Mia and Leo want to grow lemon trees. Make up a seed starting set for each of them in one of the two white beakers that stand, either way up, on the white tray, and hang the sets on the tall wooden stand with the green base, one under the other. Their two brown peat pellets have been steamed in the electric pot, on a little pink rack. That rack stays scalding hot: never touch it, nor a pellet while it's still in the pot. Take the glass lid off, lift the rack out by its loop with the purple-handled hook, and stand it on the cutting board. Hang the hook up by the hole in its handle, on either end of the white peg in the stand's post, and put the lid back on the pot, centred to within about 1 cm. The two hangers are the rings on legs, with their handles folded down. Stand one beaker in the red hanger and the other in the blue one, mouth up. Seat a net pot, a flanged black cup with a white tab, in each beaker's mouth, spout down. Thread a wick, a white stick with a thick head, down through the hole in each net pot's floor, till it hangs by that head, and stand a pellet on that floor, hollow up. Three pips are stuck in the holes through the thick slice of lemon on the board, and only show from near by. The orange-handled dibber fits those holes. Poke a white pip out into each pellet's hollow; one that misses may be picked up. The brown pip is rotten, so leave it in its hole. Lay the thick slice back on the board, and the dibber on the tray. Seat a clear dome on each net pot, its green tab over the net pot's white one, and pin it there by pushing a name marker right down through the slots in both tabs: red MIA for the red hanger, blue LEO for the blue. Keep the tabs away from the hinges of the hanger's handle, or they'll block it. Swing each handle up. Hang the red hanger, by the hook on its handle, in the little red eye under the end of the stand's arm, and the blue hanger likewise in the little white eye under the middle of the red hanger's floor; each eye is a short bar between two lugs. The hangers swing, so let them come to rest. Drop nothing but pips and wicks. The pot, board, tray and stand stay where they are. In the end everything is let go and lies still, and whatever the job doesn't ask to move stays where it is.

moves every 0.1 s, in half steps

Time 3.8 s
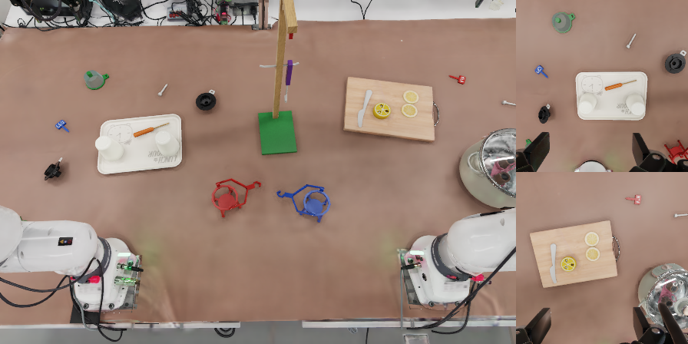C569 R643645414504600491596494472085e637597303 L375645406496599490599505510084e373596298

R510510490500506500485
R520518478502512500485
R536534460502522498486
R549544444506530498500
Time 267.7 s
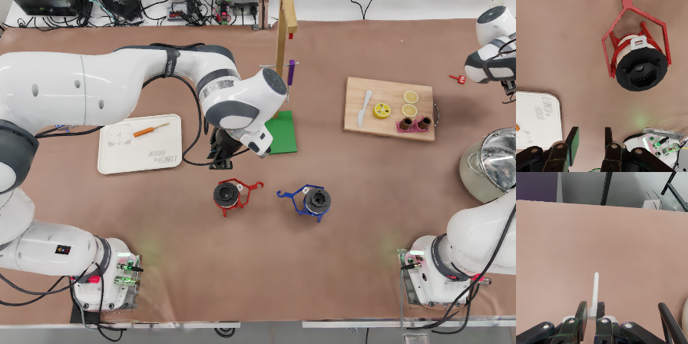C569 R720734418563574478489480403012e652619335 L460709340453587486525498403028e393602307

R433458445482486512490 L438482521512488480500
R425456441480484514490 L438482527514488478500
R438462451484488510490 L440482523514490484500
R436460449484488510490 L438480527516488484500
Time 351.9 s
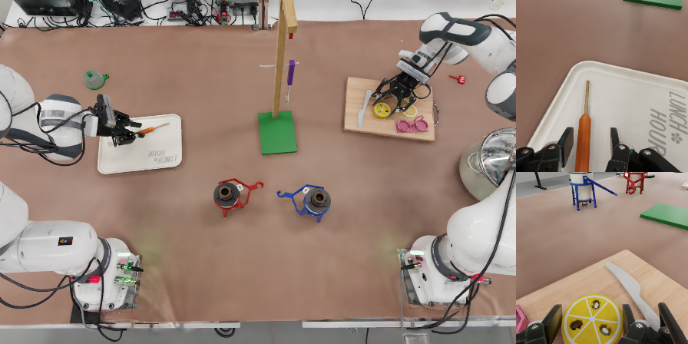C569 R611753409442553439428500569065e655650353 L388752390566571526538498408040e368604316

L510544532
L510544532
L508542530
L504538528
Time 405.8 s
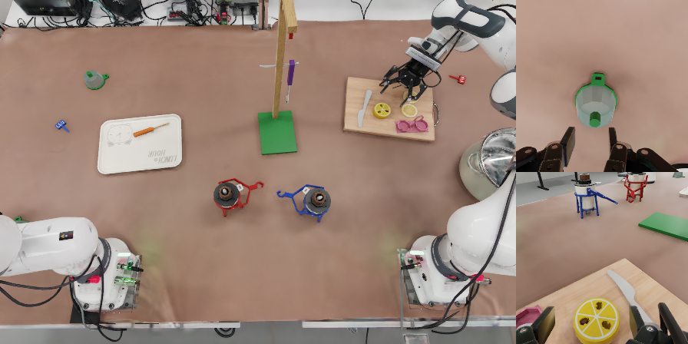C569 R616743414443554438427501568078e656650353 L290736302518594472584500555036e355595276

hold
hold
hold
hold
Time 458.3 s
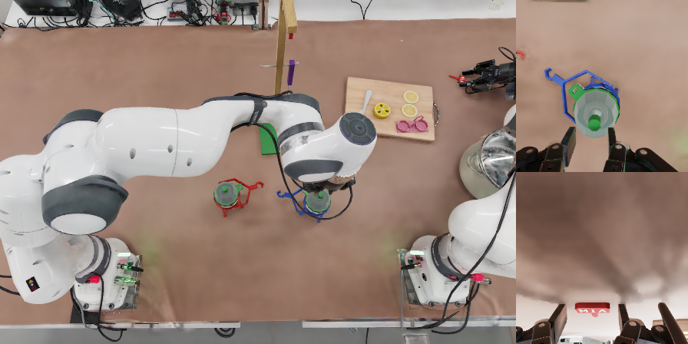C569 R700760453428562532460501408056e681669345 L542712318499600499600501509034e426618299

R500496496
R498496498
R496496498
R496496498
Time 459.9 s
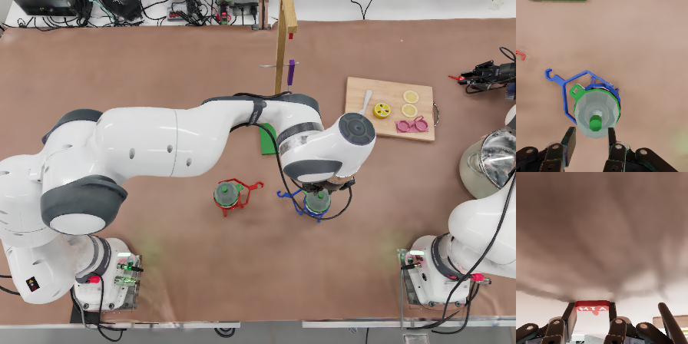C569 R700759453428561532459500409035e681669345 L542712318500600499600500509034e426617299

hold
hold
hold
hold
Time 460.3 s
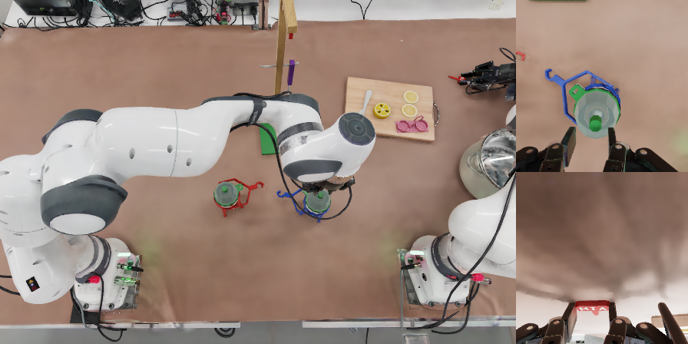C569 R700759452428561532459499409035e681668345 L542712318500600499600500509034e426617299

R502502502
R502502502
hold
hold
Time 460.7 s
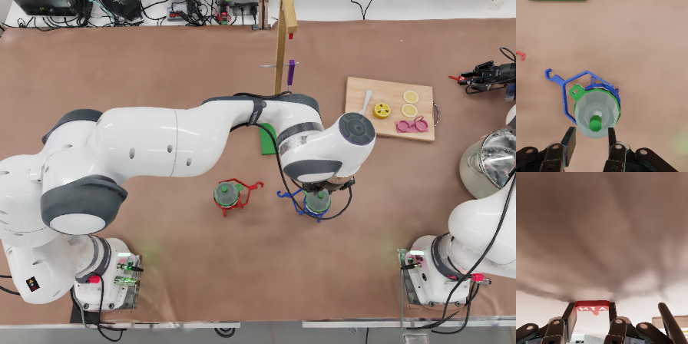C569 R700759453428561532459500409035e681668345 L542712318500600499600500509034e426617299

hold
hold
R500484500 L490502514500500500521
R500466500 L480504528498498500521
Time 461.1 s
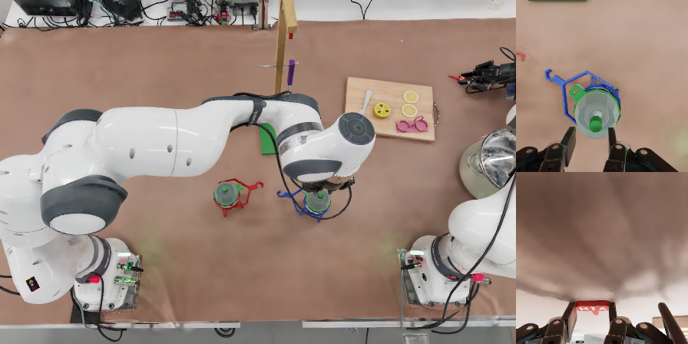C569 R700759453428561533459501409035e681667345 L542713319500600499600500509041e425617300

R492444496502496498490 L460506550496494500521
R484430490504492496490 L445506565494492500509
R480438484504490496490 L447504557494494500500
R468444474508484492490 L439504555494494500500
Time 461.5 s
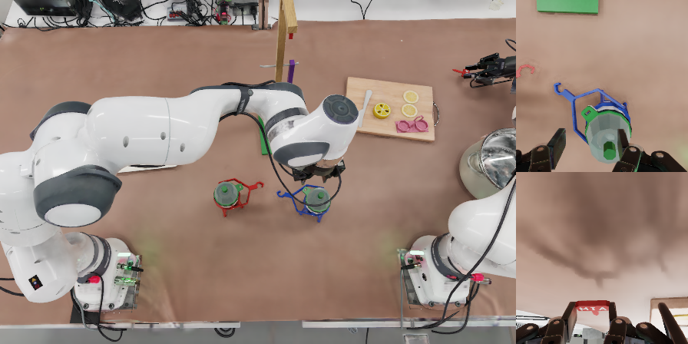C569 R699750454428561533462505408035e679659345 L535714328500600496599501512056e422615302

R458452464510480490490 L436506551494494500500
R452454458514476488490 L430506551494492500500
R462466464510482490490 L444504539496494500500
R460466462510482488490 L440504539496494498500
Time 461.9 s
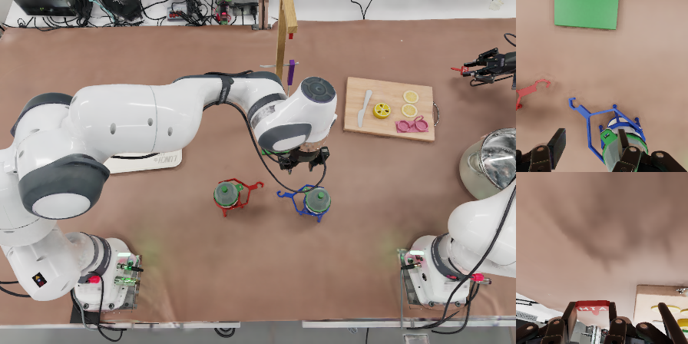C569 R692743450427562530472514405035e675648344 L526715337500600493599501516056e417612304

R458466460512480488490 L436504537496494498500
R452464458514478486490 L426506543494494498500
R460470464512482490490 L438504535496494500500
R458470464512482488490 L434504535496494500500
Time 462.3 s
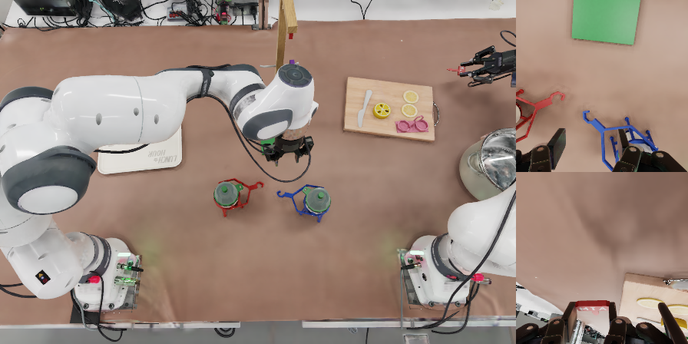C569 R685737446427563528483522404035e671638342 L516717344501600490598501520056e411609305

R456470462514480488490 L432506533496494498500
R450468458516478488490 L426506537494494498500
R460474466512482490490 L438504529496494498500
R458474466512482488490 L434504531496494498500
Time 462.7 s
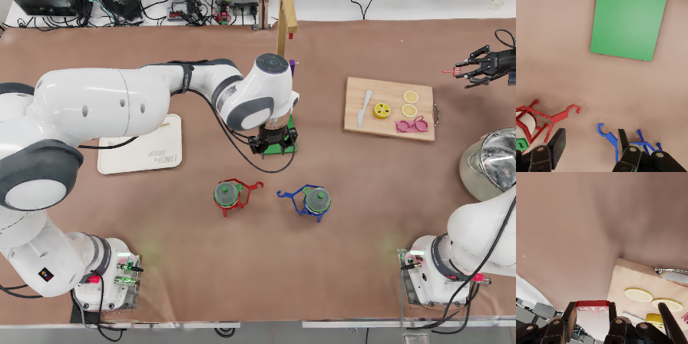C569 R677733441427564525494531405035e666630339 L506718350502599487597501523056e406606305

R456474464514480488490 L434504529496494498500
R450472462516478488490 L426504533494494498500
R462476468514482490490 L438502525
R460474468514482490490 L436502527496496498500
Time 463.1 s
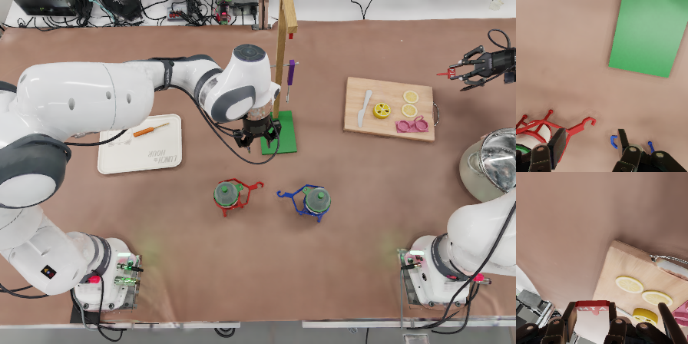C569 R669730436428565523506539408035e662623335 L495720356503599485596501527056e402604305

R458474468514480488490 L434504527496494498500
R452472464516478488490 L426506531496494498500
R462476472514482490490 L440504525
R460476472514482490490 L438502525496496498500
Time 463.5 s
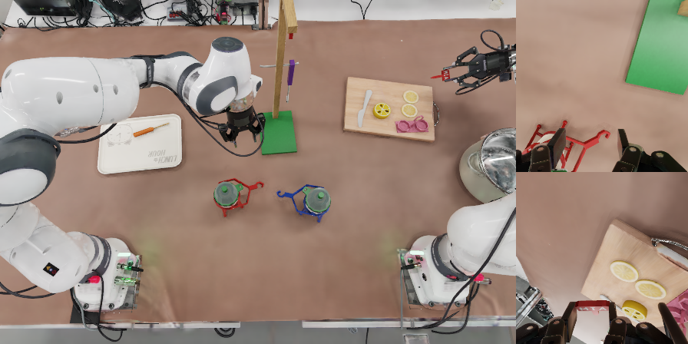C569 R661727431428566520517546413035e658617331 L485721362505598482595501530056e398603305

R460476470516480488490 L436502525496494498500
R454476468518478488490 L428504527494494498500
R464478474514482490490 L440502521496496498500
R462478474514482490490 L438502523496496498500
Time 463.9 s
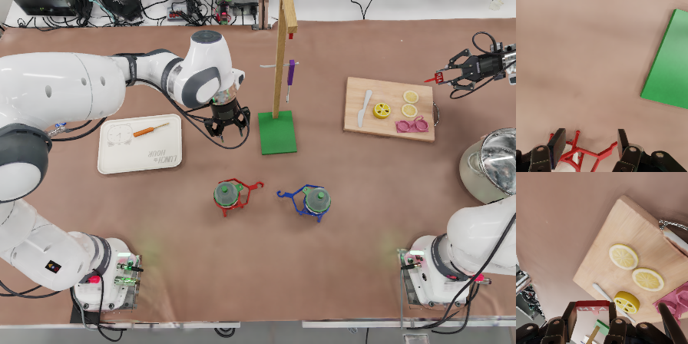C569 R652724427428567518528552419035e654612326 L474723367506598480594501534056e394601305

R460476472516480490490 L434502523496496498500
R454476470518476488490 L428504525494494498500
R466478476514482490490 L440502519494496498500
R464476478514482490490 L438502519494496498500
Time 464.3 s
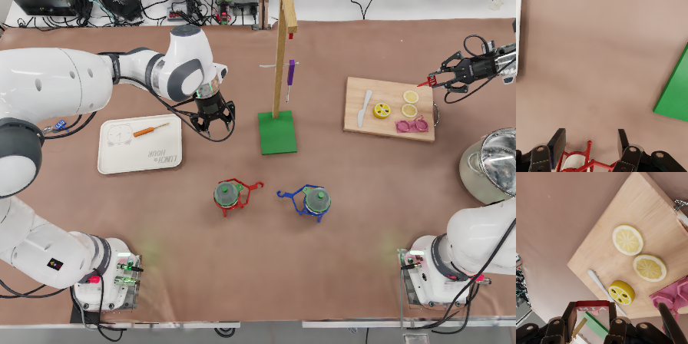C569 R644722421429568516539557427035e651607322 L463724372509597478593500538056e391601305

R460476476516480490490 L434502519494496498500
R454476474518478490490 L426502521494496498500
R464480480514482492490 L440500515494496498500
R462478478514482492490 L436500515492496498500
